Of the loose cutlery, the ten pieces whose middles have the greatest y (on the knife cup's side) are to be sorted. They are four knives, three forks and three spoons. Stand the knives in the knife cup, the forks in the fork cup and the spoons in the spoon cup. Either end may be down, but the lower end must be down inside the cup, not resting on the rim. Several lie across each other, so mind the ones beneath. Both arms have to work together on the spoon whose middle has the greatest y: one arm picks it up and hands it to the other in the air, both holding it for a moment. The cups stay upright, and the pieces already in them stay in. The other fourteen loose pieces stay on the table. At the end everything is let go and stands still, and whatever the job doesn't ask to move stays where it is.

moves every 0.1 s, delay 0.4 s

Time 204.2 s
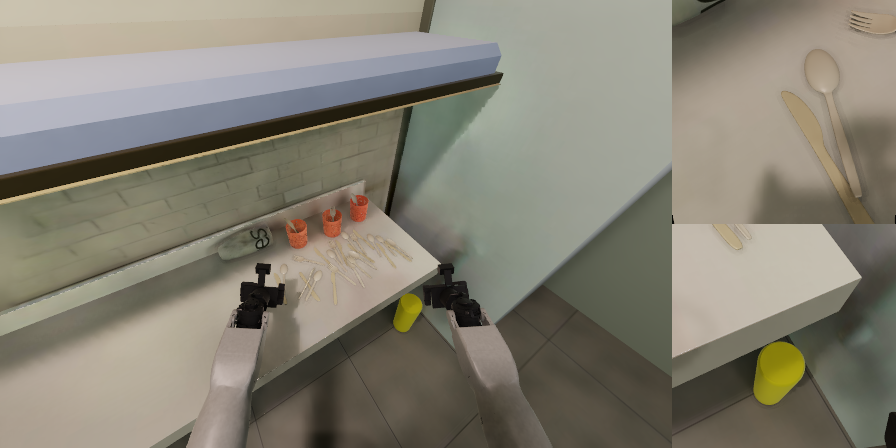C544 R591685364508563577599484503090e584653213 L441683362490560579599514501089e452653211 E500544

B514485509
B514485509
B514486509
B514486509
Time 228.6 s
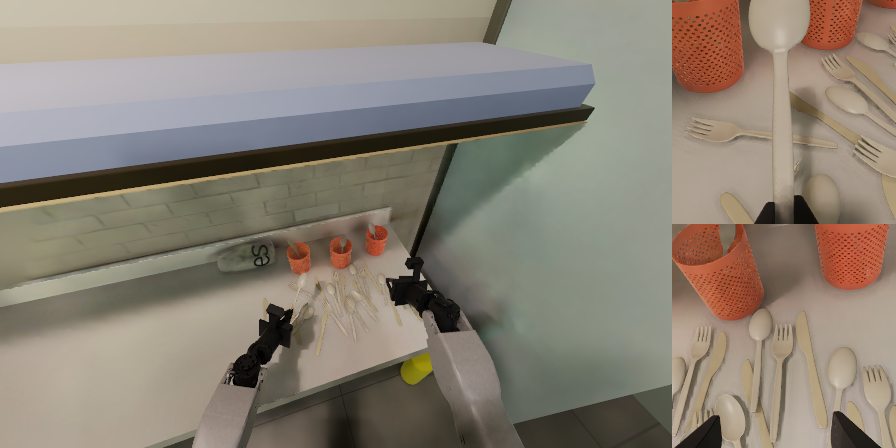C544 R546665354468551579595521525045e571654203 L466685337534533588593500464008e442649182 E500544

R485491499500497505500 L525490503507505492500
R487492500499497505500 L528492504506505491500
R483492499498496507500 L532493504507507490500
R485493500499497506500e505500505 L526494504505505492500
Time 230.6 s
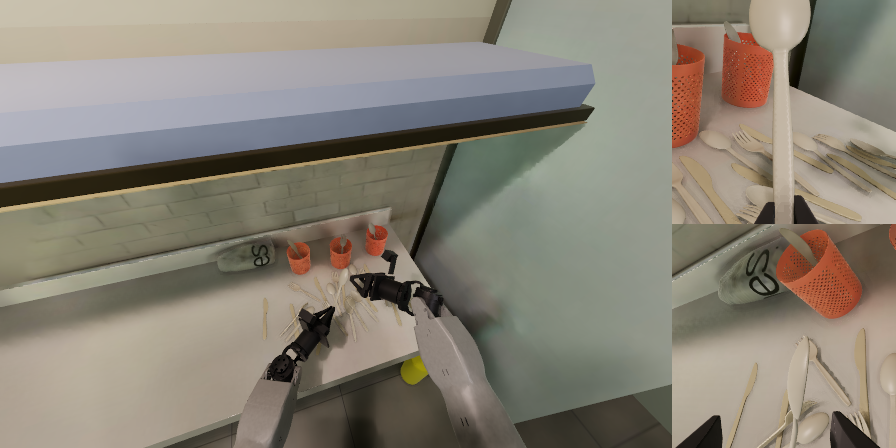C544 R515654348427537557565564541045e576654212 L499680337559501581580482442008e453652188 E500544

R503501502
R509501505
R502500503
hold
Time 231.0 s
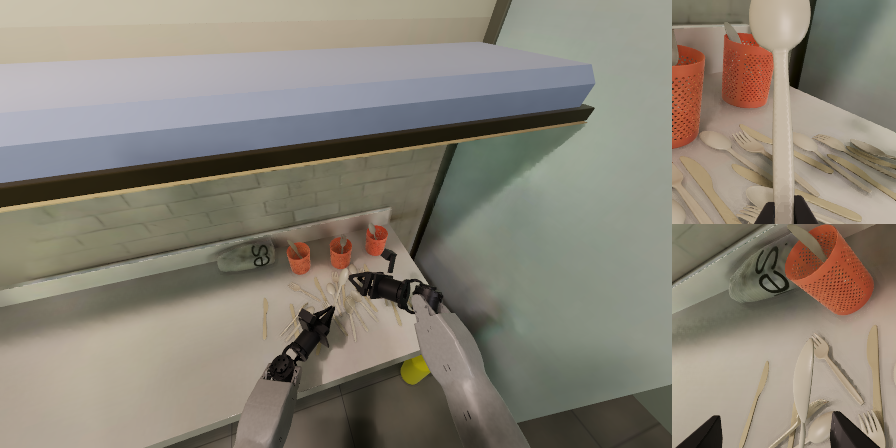C544 R513654348424536554561568541045e578654214 L499680337559501581580482442008e453652188 E500544

hold
hold
hold
hold
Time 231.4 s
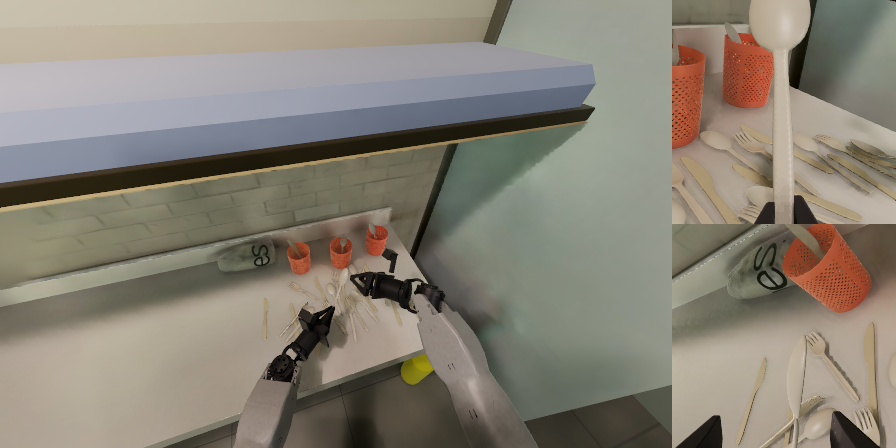C544 R515654349424537554562567541045e582654215 L499680337559501581580482442008e453652188 E500544

R495503504
R490505508
R484507511e505498515
R483506513e509497517
R486505512
R495505512
R495503507
R494503504e513497509
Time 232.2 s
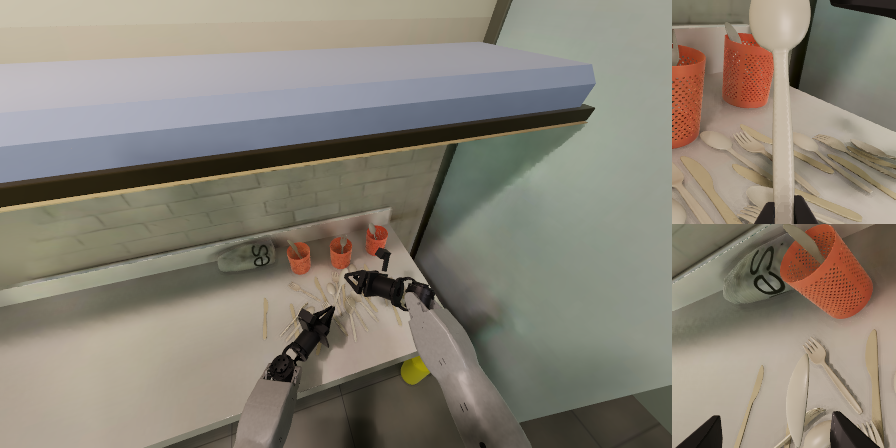C544 R509657351424536554562567541045e580653219 L499680337559501581580482442008e453652188 E500544

R493502503e515497510
R496502504
R502502508
R497503505
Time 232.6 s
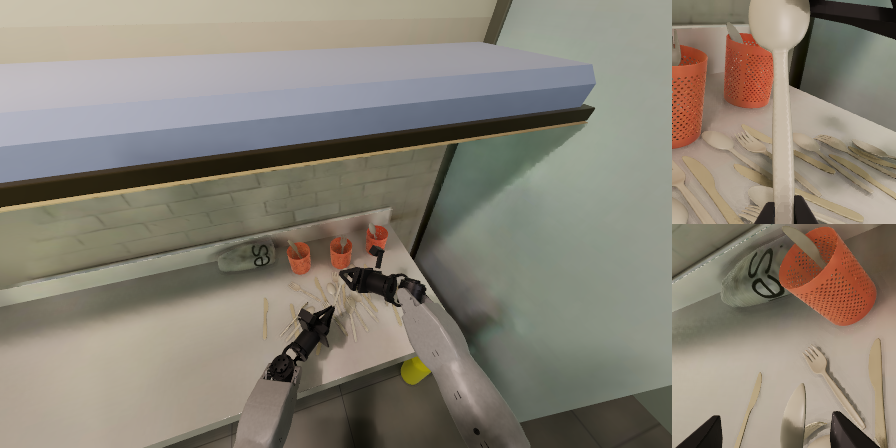C544 R506659355425537555562567540045e582653223 L499680337559501581580482442008e453652188 E500544

R496503505e509497508
R496502503e512497508
hold
R506500503
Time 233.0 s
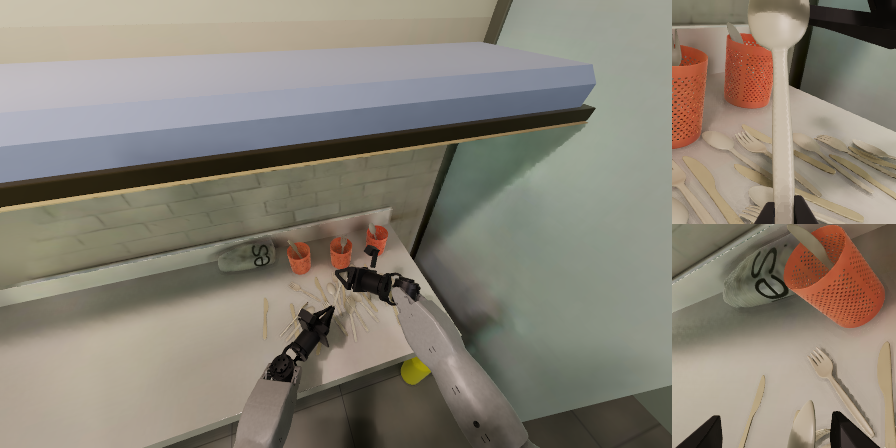C544 R504660357424537554562567541045e584652227 L499680337559501581580482442008e453652188 E500544

R504500501500501500460
R501500500500501500460e507499501
R501500500500500500471e507498501
R500499499500499500492
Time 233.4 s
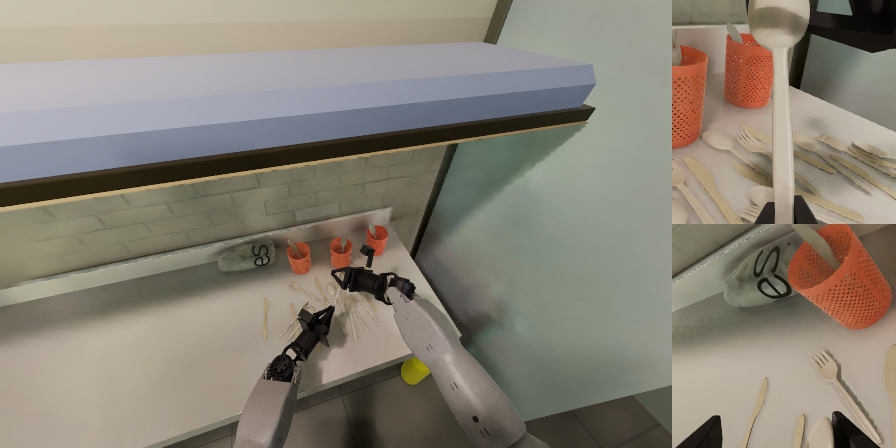C544 R501660357424537554562567541045e586651229 L499680337559501581580482442008e453652188 E500544

R500499500500500500494
R498500499500500500494
R499501499500500500494
hold
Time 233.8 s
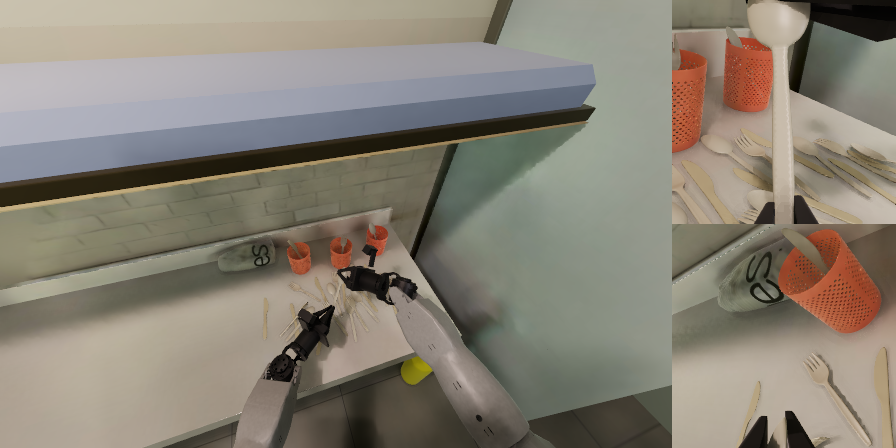C544 R503661358425537555563567540007e588651229 L499679337559500581580482442008e453652188 E500544

hold
hold
hold
R500500500500500500506
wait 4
L500500500500500500522
L499500500500500500522
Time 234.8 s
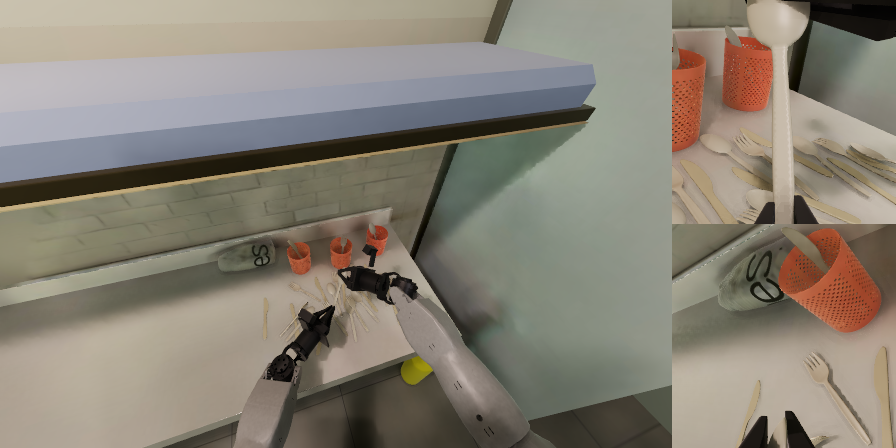C544 R503661358425537555563567541007e588651229 L499679337559500581579482442008e453652188 E500544

L499500499500500500515
Re509497504 L500499498
Re511497505 L495500493500498501500
L489500489499497502500
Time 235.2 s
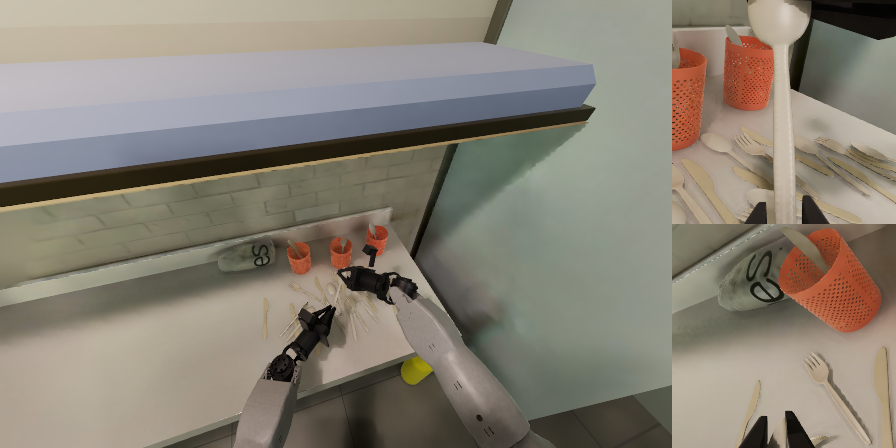C544 R503661358425537555563567541007e588651229 L499679337559500581580482442015e453652188 E500544

R509496512502501499500 L481504484497494505500
R509493517 L476508483495491507500
R513490526505501498500 L477506486496492507500
R517488532507502496500 L482505489496494505500
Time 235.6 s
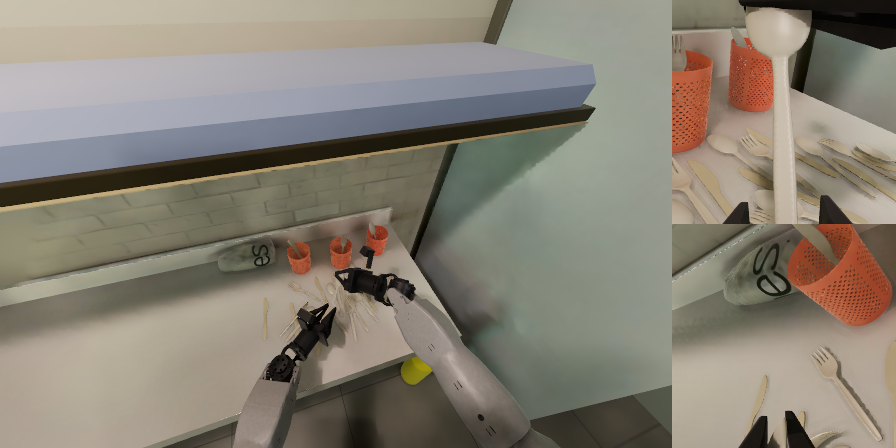C544 R501661357424537554562567541007e590650230 L497678337557500582581483444028e452652187 E500544

R519488534508502495500e516488527 L483505492496494505500
R511492521505501497500e514491519 L489502495498496503500
R512492521505500497500 L490503495498496503500
R514493525506501496500 L486504496497494504500
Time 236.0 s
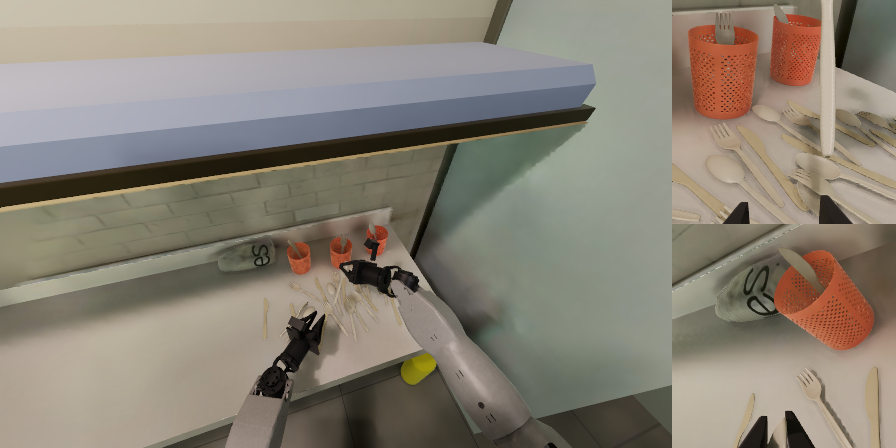C544 R504659363425536556563565542007e591649234 L489680332548509587587487453028e451650179 E500544

R516494531507501495500 L482505495496494505500
R511491523505501497500 L488503496498496503500
R513492523505501497500 L489503497497496502500
R515494526506501496500 L486504497496495503500
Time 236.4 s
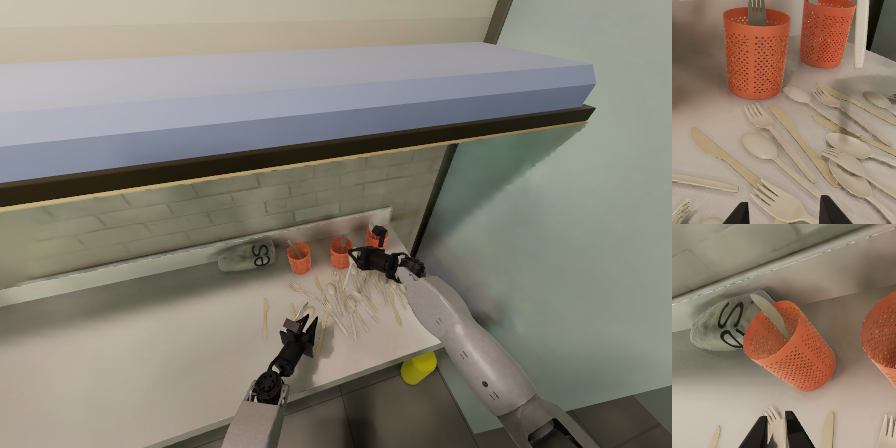C544 R512655375429534562568557547007e596645243 L482682331540516590592491461028e451649176 E500544

R518497531506502495500 L483505497496494504500
R513494523504502497500 L488504497498496503500
R512492523505501497500 L490504498497496502500
R514495527506501495500 L486505498496494503500
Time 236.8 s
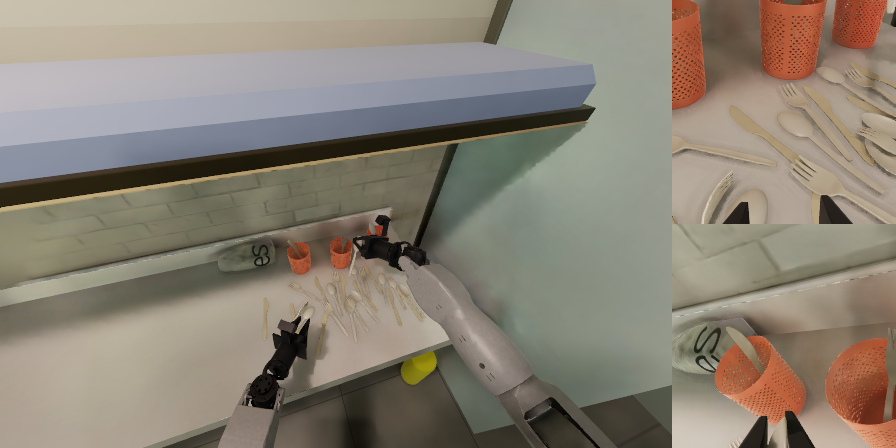C544 R517651385431532565571550550007e597642250 L476684330533522592595495468028e451648173 E500544

R520497534506502494500 L484505498495493504500
R514494524504501497500e498492515 L489503498497496502500
R513494524505501496500e497492515 L490503499497497502500
R514499527506502495500 L487505499496495503500
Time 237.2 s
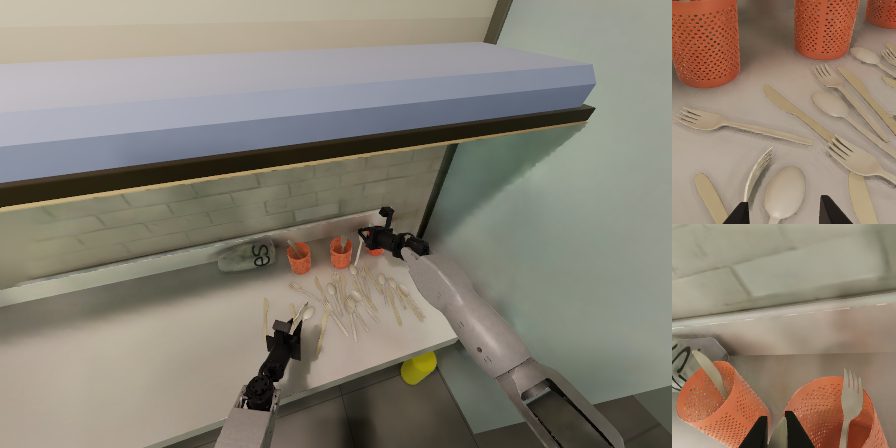C544 R522650394434531569574542552007e598639256 L470686329525528593597498475028e451648172 E500544

R514501532506502494500 L483506499495493504500
R510496522504501497500 L491503499497496502500
R511495524505501497500 L493503500496496501500
R513499528506501495500 L488505500495495502500
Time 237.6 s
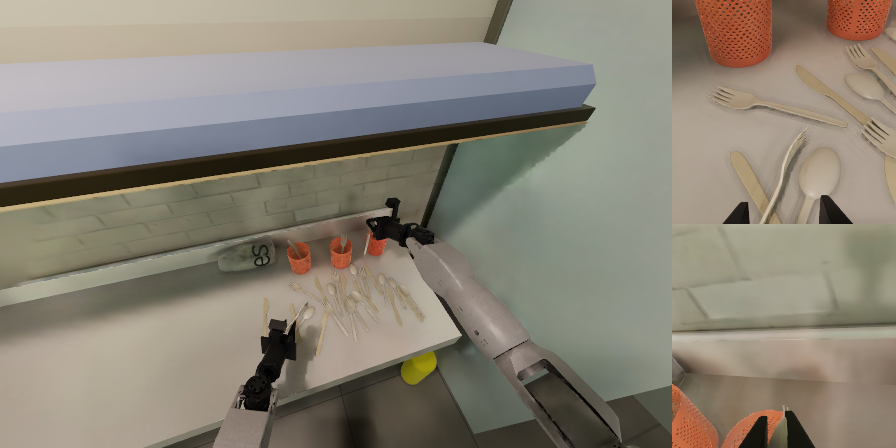C544 R530649405439531573579532552007e598635262 L464688329517534592598502482028e452648172 E500544

R519504534506503493500 L484505501495494503500
R513498523505502496500 L491502501497496502500
R511498522504501497500 L489504501496495502505
R512504526504500497500 L484506502493492503505
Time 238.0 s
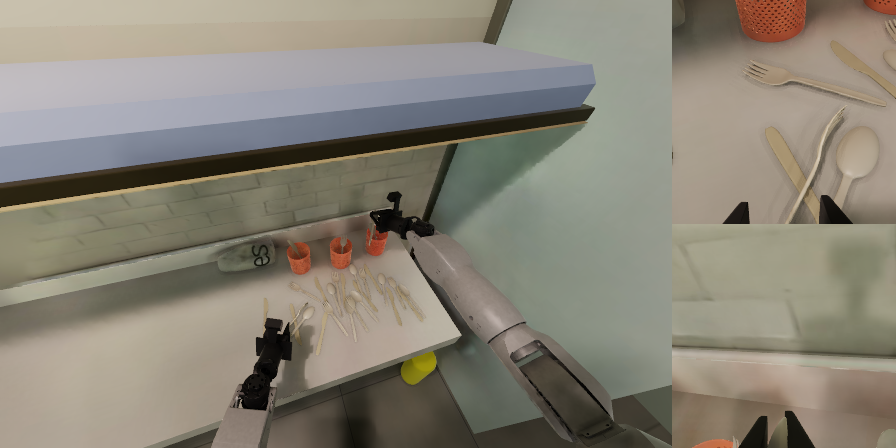C544 R534649415442529576581524553007e597631269 L459690328508541591599505489028e453648172 E500544

R509506519502501497500 L481508502491490504500
R504497509 L482507504491490503500
R498495501 L486508504491491502500
L486508504491491502500
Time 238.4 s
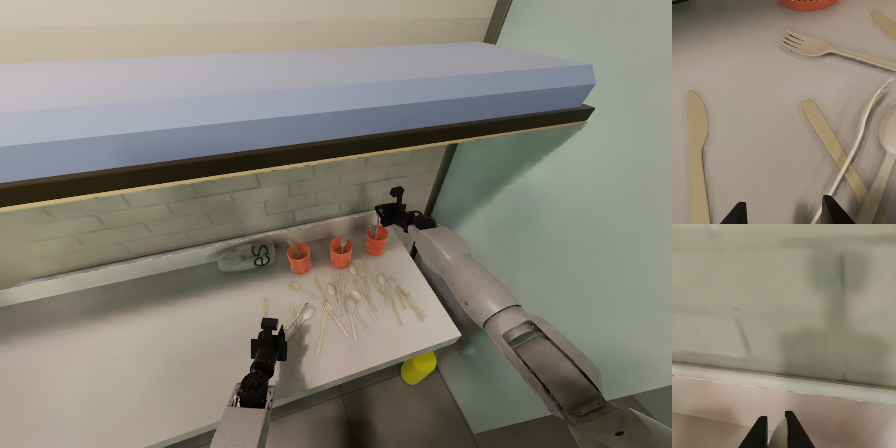C544 R540650425445528579584515553007e595626276 L453694327499548588600508496031e455648173 E500544

L488509503491491501500
L490511502490491500500
L494511502492492500500
L497509504495495500500
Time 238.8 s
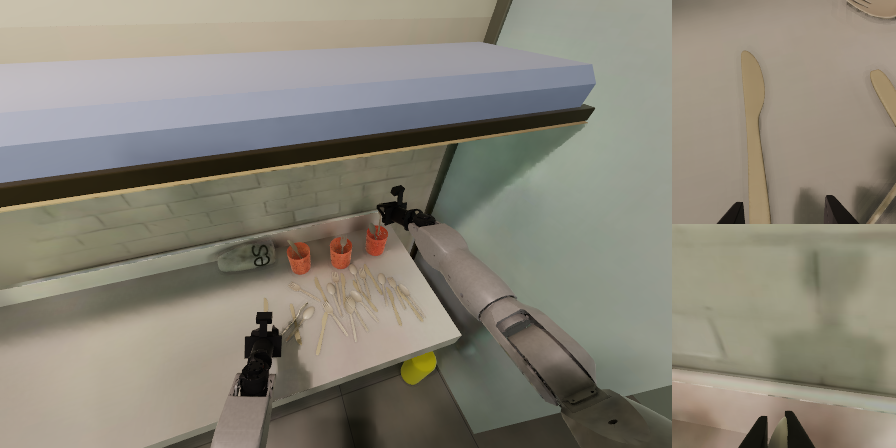C544 R542651429447528580585513552007e593624279 L445696328486558580599513507032e459650176 E500544

L500507503497497499500e495502507
L499507501e489501503
L496506501
L497507501
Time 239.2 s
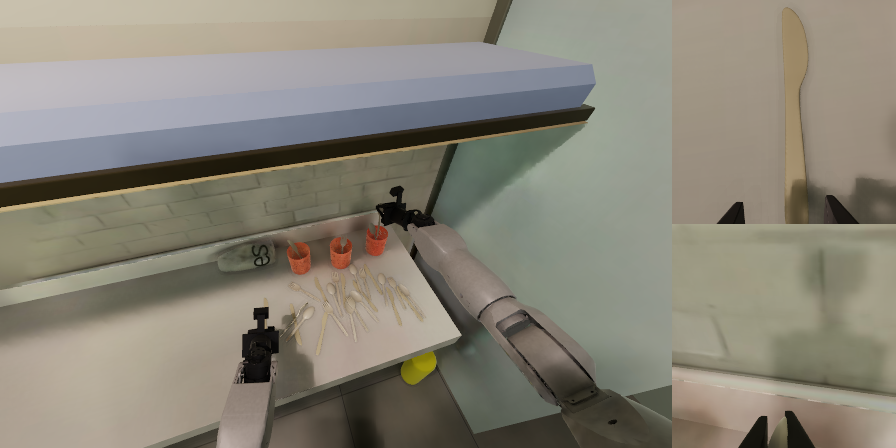C544 R541651429446528580584513552007e593624279 L440701328475568569597517518032e464651183 E500544

L500507501
L501507502
L501505502
L501502502e494500501
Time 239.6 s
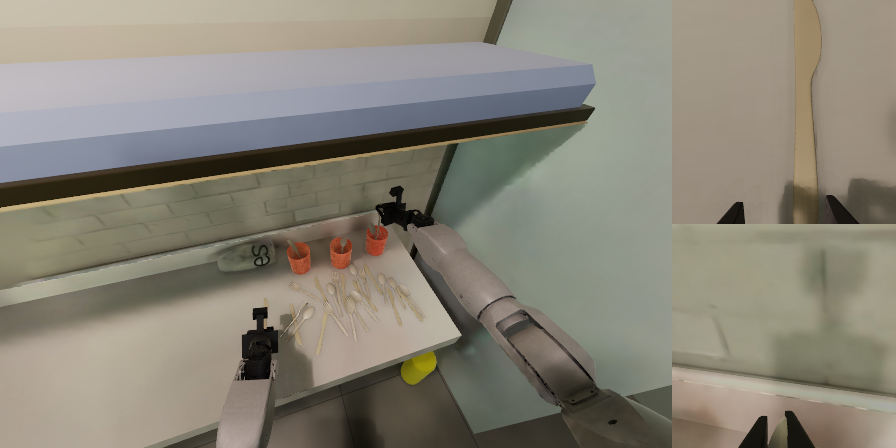C544 R541651429446528580584513552007e593624279 L438704328473570566596518520032e462652184 E500544

L502500502e494500500
L501499502
hold
hold
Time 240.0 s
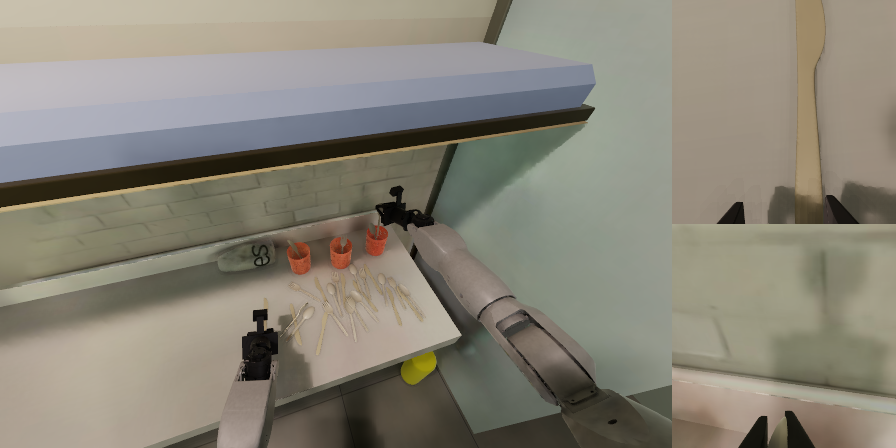C544 R541651429446528580584513552007e593624279 L438706328473570566596518521032e462652185 E500544

L502500501
hold
hold
hold
hold
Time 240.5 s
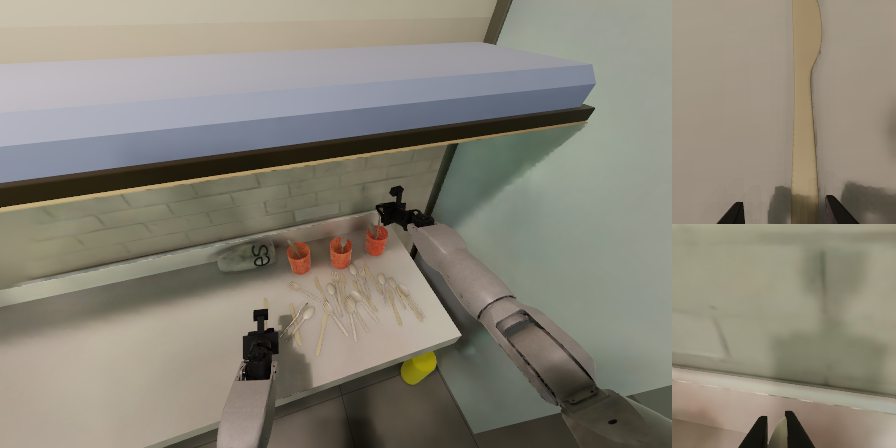C544 R541651429446528580584513552007e593624279 L438706328473570566596518520032e461652185 E500544

R502506506500500500490 L501501502
R504512511 L501501503
R505524509 L502502504
R500533503 L502502505
R495530499 L502503504
R495532496 L502504503e493500502
R498530496 L502505502e492500502
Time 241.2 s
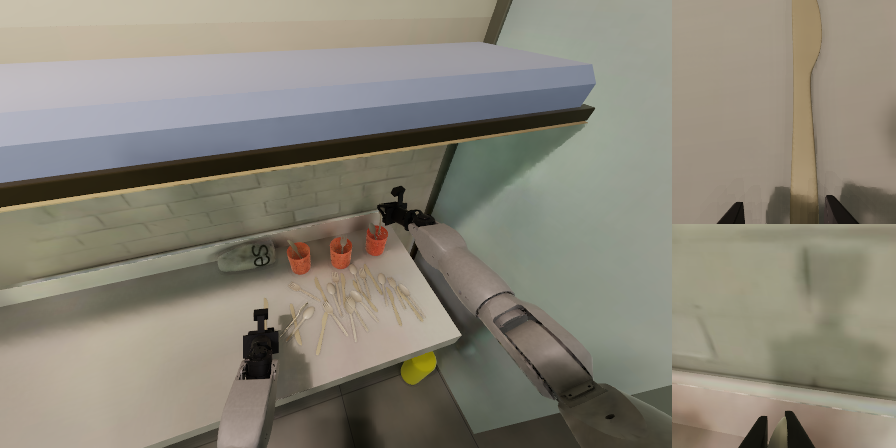C544 R544653432447527580585512552007e591622281 L438707329473570567596518521032e461652186 E500544

R499521498 L501504502
R498519497 L498503501
R497516498 L498503501
R495514499 L499504500
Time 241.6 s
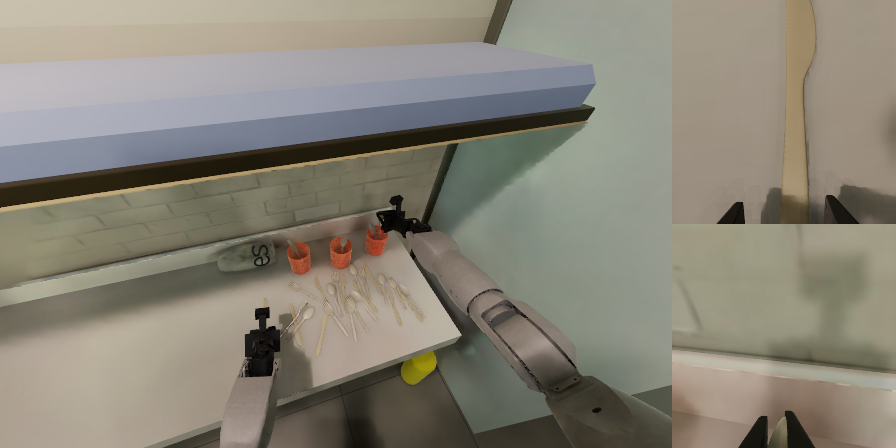C544 R544663432447527580585513552007e587622283 L439708330473569567596517521032e461652187 E500544

R496514498 L499503500
R496509498 L499501500
R497507498 L499501501
R498507499 L499502500
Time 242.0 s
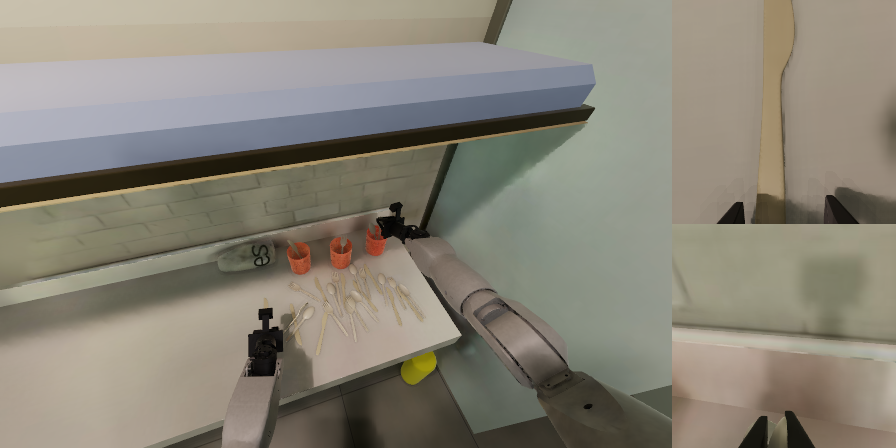C544 R544672431447527580585513551007e583621285 L441710331474570567597517520032e459652187 E500544

R498509499 L499503500
R497509498 L499503500
R496506498 L499503500
R496504498499499500514 L499504499
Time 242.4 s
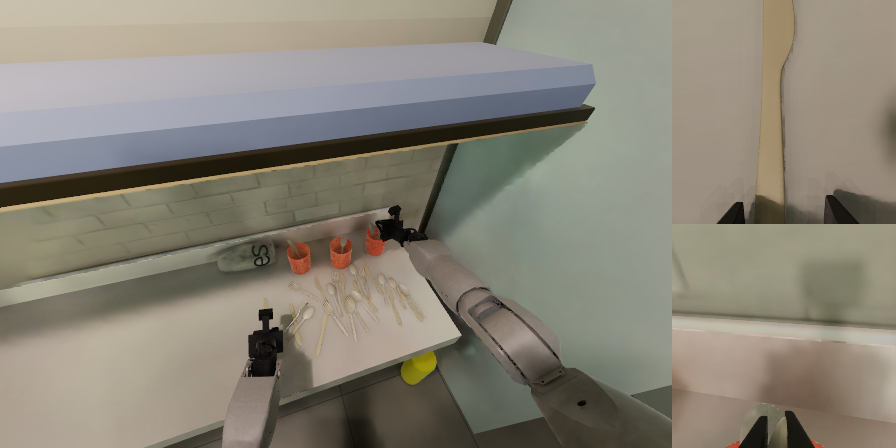C544 R544675431447527580585513551007e580620286 L441711331474570567597517520032e459652187 E500544

R497502499499499500514 L499505499
R498501499500499500512 L499505498
R498501499 L499505498
R497502499 L500505498499501500467
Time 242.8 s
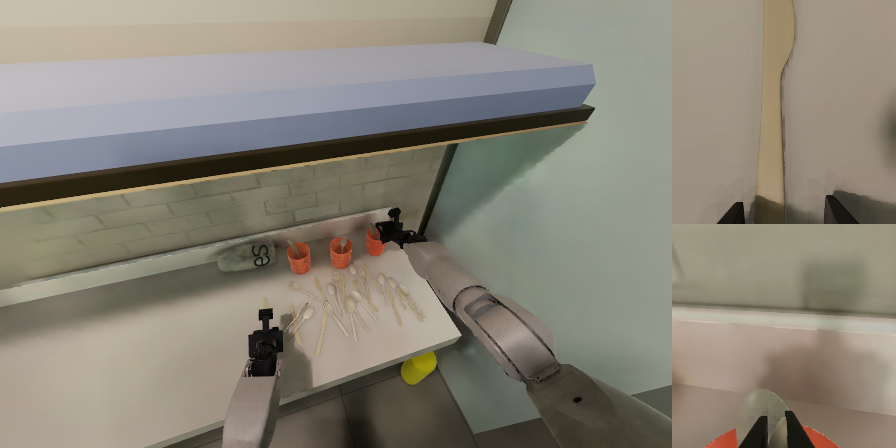C544 R544678430447527580585513551008e578619287 L441711331474569567597517520032e459653188 E500544

R498502499 L500505498499501500467e494500500
L497505497499500501481
L500505497
L501503498
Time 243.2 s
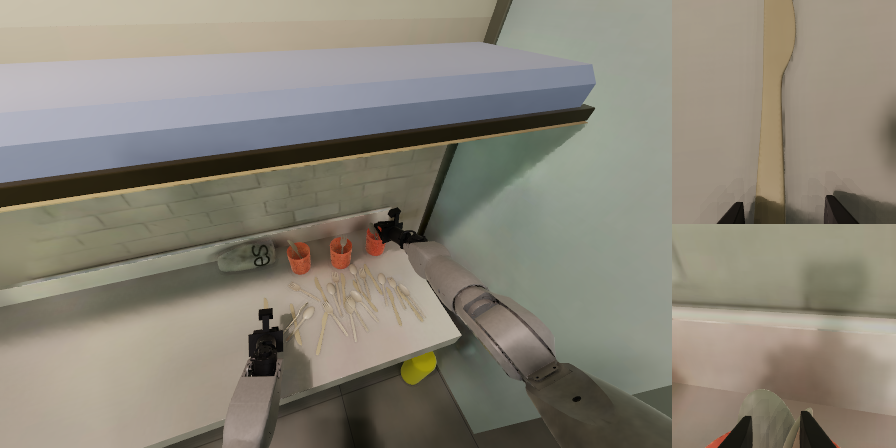C544 R544678430447527580584513552020e578619287 L441711331474569568597516520026e459653188 E500544

L501502498
L501502498
L500502498
L500502498
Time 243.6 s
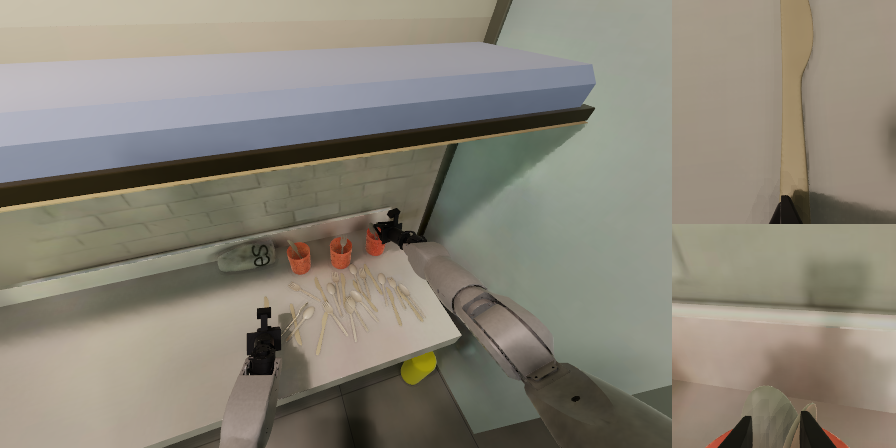C544 R543678430446527580584513552020e578619287 L439710332473568568596518520000e458653188 E500544

L500502498
L500502498
L500502498
L500501499
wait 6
L500494499
L500487499
L503472494500500500522
L506458491502500500522
L507456490504500500517
L508461491505500500500
L505476497504500500500
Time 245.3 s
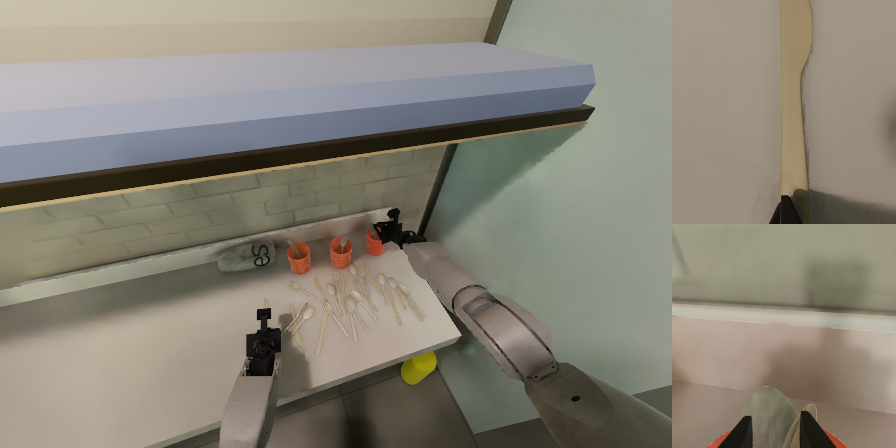C544 R543678430446527580584513552020e578619287 L439710329473571565596518519002e458652187 E500544

L502485503504500500500
L500489508504500501500
L500487509504500501500
L500487509504500501500
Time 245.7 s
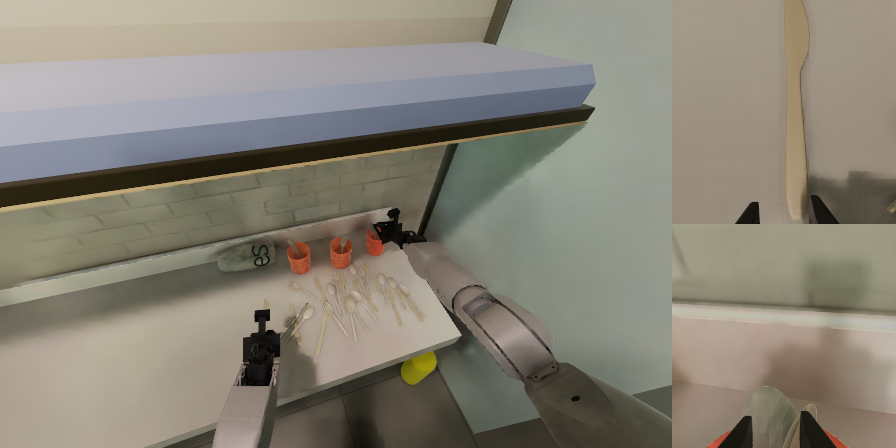C544 R543678430446527580584513552020e578619287 L442699323474571565597518519020e458651180 E500544

L500487510504500500500
L500491507503500500500
L500495504
L500497503
L500497502
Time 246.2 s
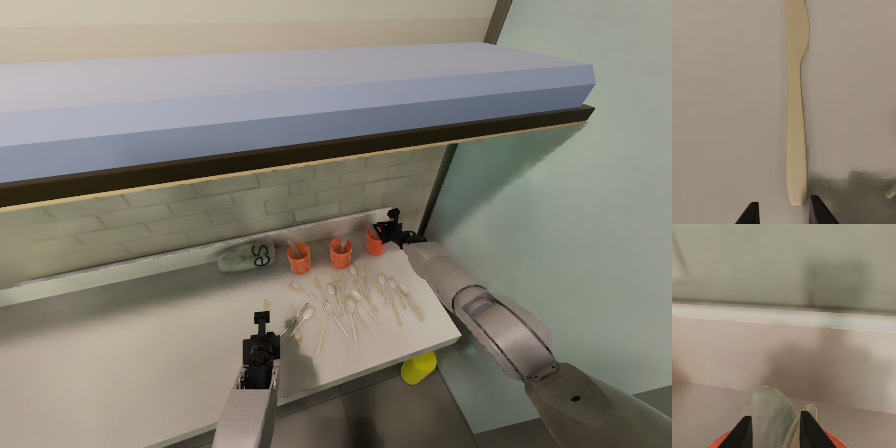C544 R543678430446527580584513552020e578619287 L442699322474571565596518519020e459650179 E500544

L500497502
L500498501
hold
hold
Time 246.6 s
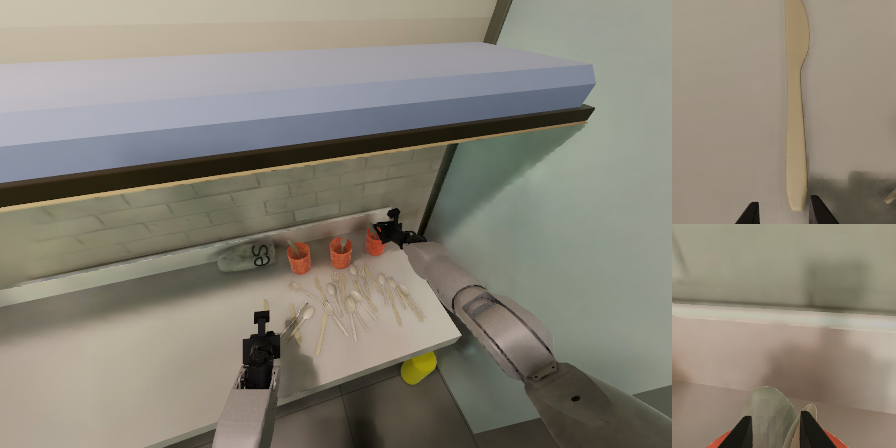C544 R543678430446527580584513552020e578619287 L442699323474570566596518519020e459650179 E500544

hold
L498504504500500500505
L497509509500500500505
L495512512500500500512
L495515510500500500509
L496514508500500500506
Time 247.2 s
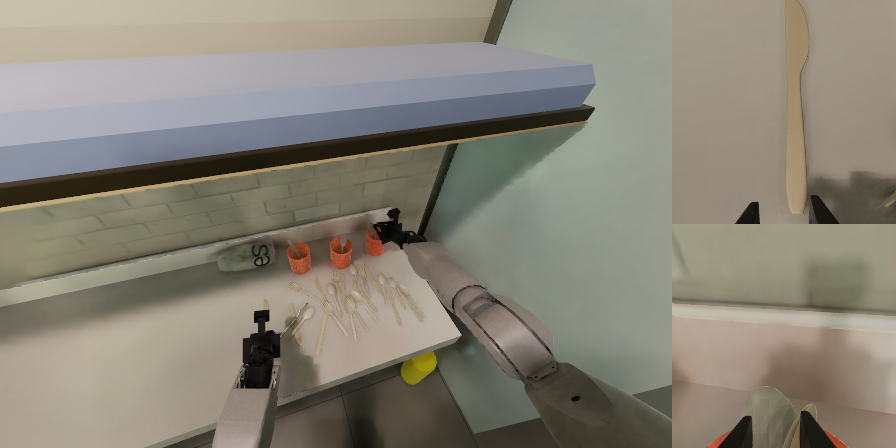C544 R543678430446527580584513552020e578619287 L442698323474570566596518520021e459651179 E500544

L497512506
L498507504
L498506502
L498507501
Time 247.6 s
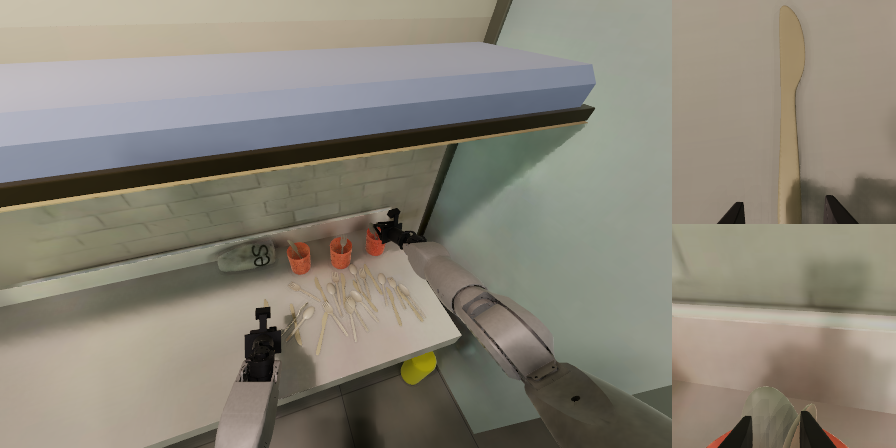C544 R543678430446527580584513552020e578619287 L441701327474569567597517520032e459651183 E500544

L498509500
L498509501
L498508501
L499506501
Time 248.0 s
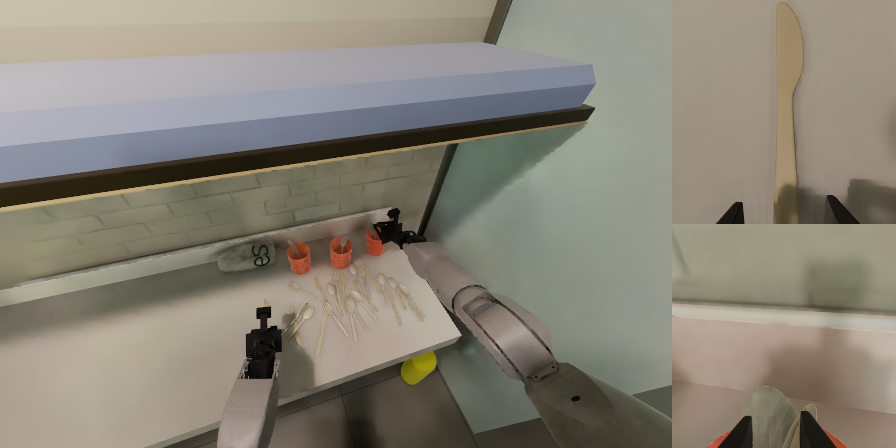C544 R543678430446527580584513552020e578619287 L441704329474569567597517520033e459652185 E500544

L499503500
Le494500500
hold
L497500500
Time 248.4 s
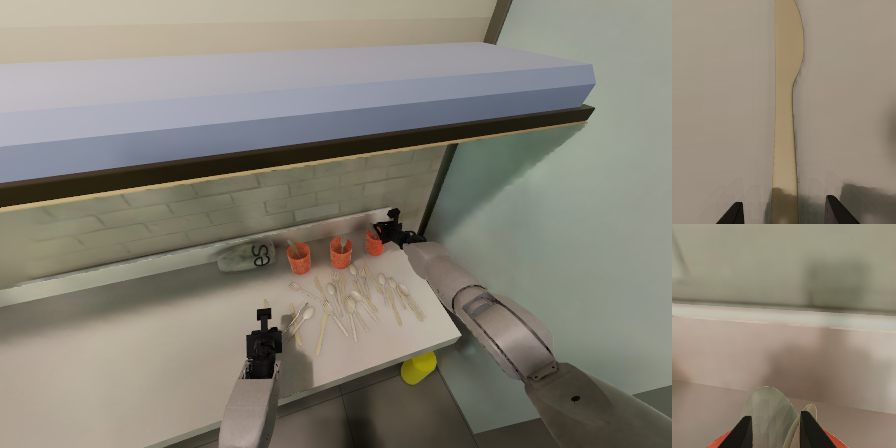C544 R543678430446527580584513552020e578619287 L440707329474569567597517520033e458652185 E500544

hold
hold
hold
L500503500
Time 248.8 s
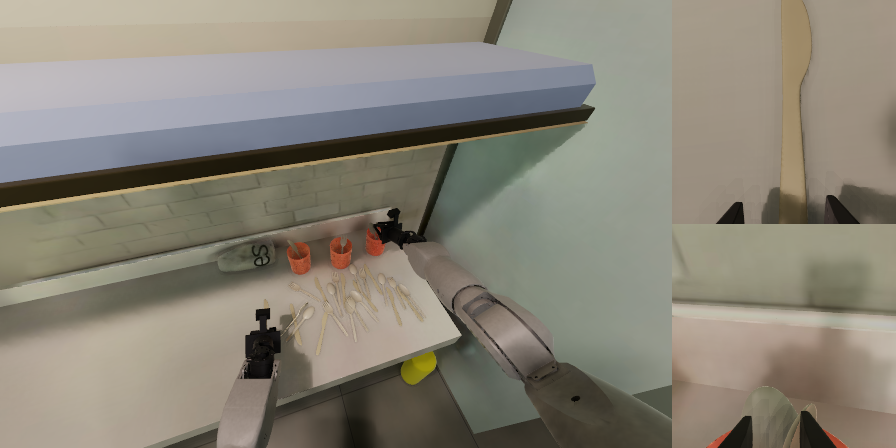C544 R543678430446527580584513552020e578619287 L439707329474569567596517520033e457652186 E500544

L500505500
L500506500
L501506500
L501506500
L501505500
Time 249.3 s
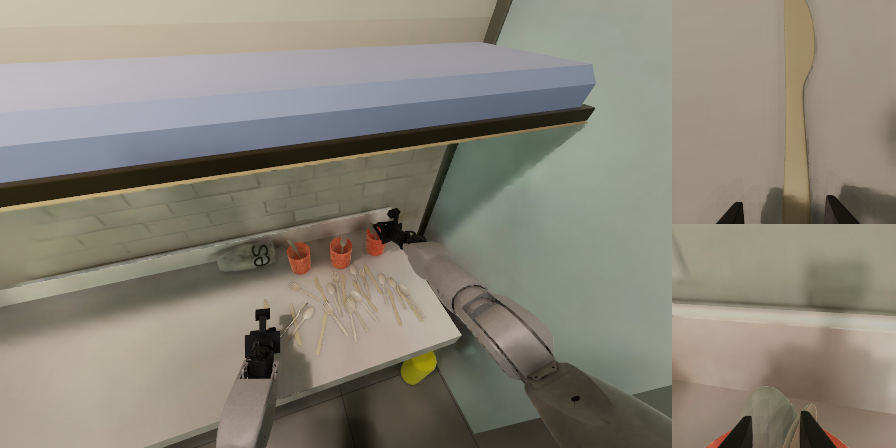C544 R543678430446527580584513552020e578619287 L439708329473569567596517520033e457652186 E500544

L501504500
L501503500
L501503500
L500503499
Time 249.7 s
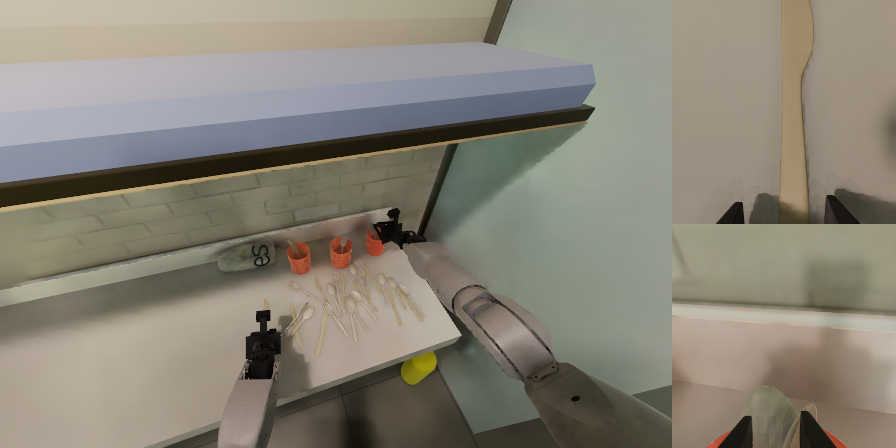C544 R543678430446527580584513552020e578619287 L439710329473569567596517520033e457652186 E500544

L500503499500500500467
L500503499499500500467
L500503498499500500480
L500501499499500500488
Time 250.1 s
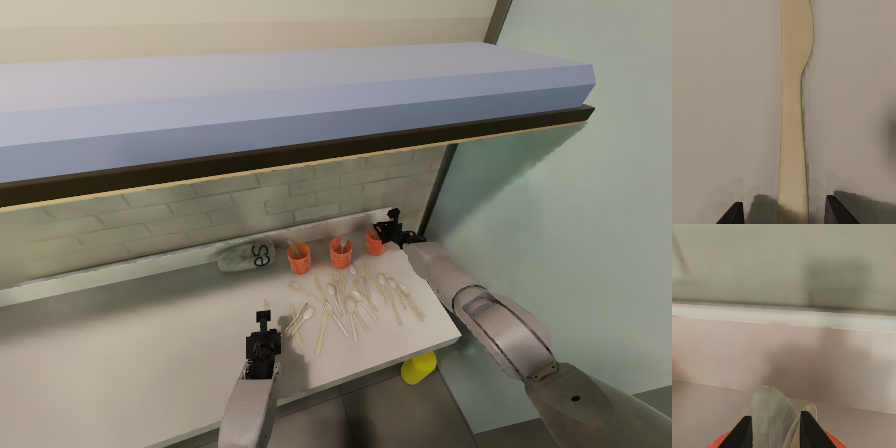C544 R543678430446527580584513552020e578619287 L439711329473569567596517520033e457652186 E500544

L500501499500500500488
L501502499500500500488
hold
hold
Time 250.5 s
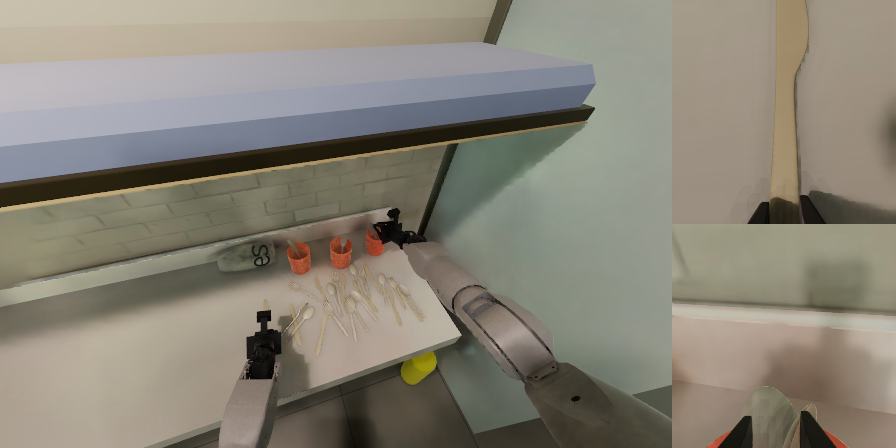C544 R543678430446527580584513552020e578619287 L439711330474569568596517520012e457652186 E500544

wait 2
R502494495499500500500 L500490499500500500506
R503489491 L500480499
R504487481498500499500 L501469501500503503500
R509492475496500498500 L502460505502506505500
R508496473497499498500 L500463504501507505500
R503495470497500499500 L499469505502510508500
R498492466497500499500 L500473506502513510500
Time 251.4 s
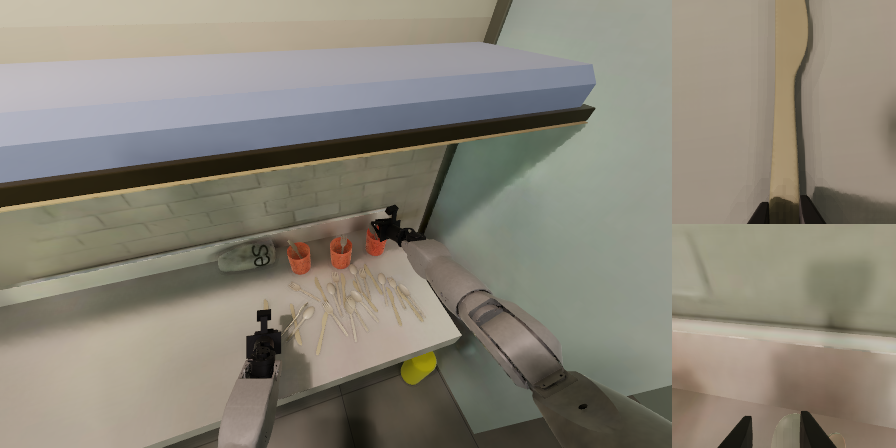C544 R541673429445527579583513553020e583622283 L440708329474570567596518519012e456652186 E500544

R494494471 L499481504501510508500
R495500470497499499500 L496480505502509509500
R493500467496500498500 L500477507503512510500
R492498471 L501480507502510508500
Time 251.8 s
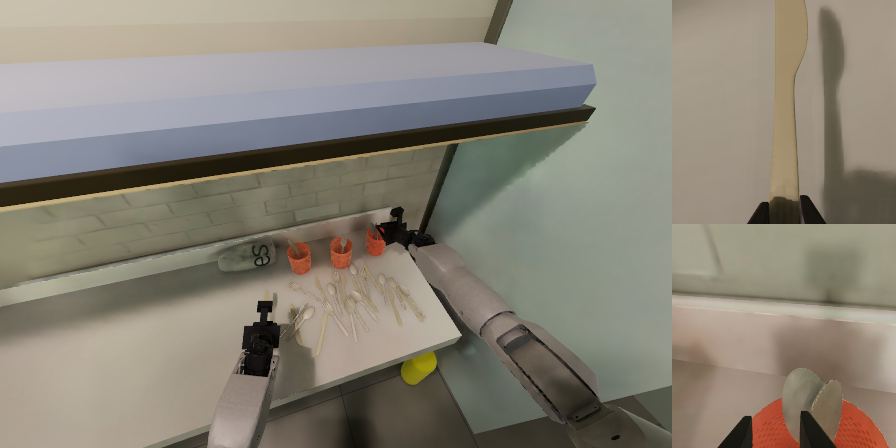C544 R544669419446532578584513553020e595629272 L441696331476567570596526508012e448651185 E500544

R495502471497500499500 L497479508502510509500
R494502467496500498500 L500477510503511511500
R493501472 L501479510503510509500
R491503471497499499500e504510477 L499478512503510509500
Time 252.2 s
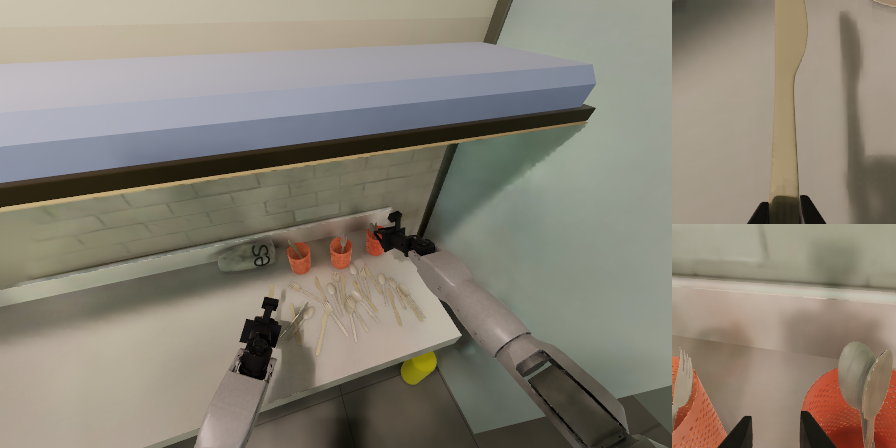C544 R539666407445535576583513554020e601634263 L442689333480563575593537494012e436649185 E500544

R491505467496500499500e503511475 L502477513503511510500
R489503471 L501478512503509509500
R487508469497499499500 L500478513503509509500
R489507467496499498500 L502478514502511511500
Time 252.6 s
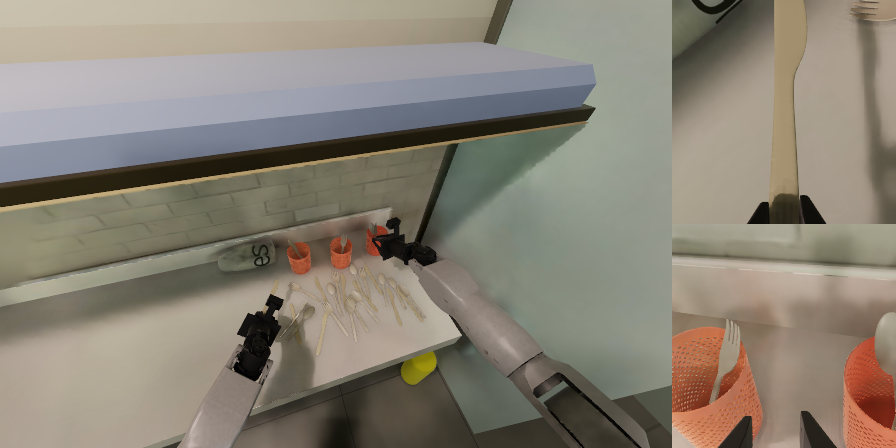C544 R537666397446539574583513554020e605637255 L442684335482560578586548483012e424645188 E500544

R491505472497499498500 L503480513502510509500
R491505472497500498500 L499478515503509510500
R488506468497500498500 L500477517503511512500
R489506472 L503480515503509509500
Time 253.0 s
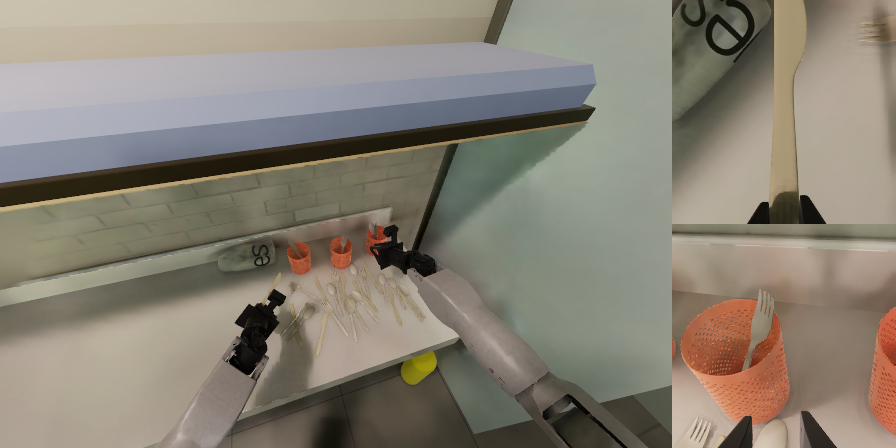C544 R534666389446541574583514553020e606640248 L442679338484557581578558475012e415642192 E500544

R489509470497499499500 L501479516503509510500
R489508468496499498500 L503477519503511512500
R491506475497499499500 L504482515502508509500e487491518
R490507475497499499500e497506482 L499478519503508510500e488490519
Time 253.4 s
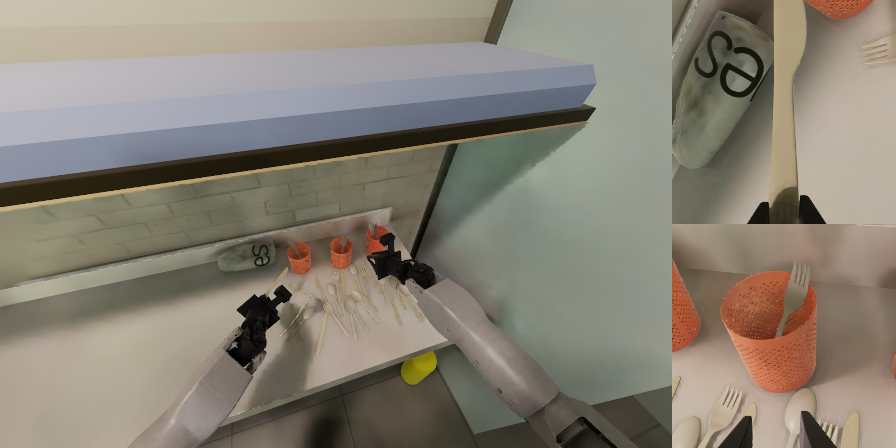C544 R529666377447545572583513554020e608642241 L444673343490554584562569463012e403636200 E500544

R489509470497500498500 L504476522503510513500
R485512463496499498500 L511480522501513515500
R482513462495498499500 L502473528503512516500
R484512466495499498505 L499471532503511517500
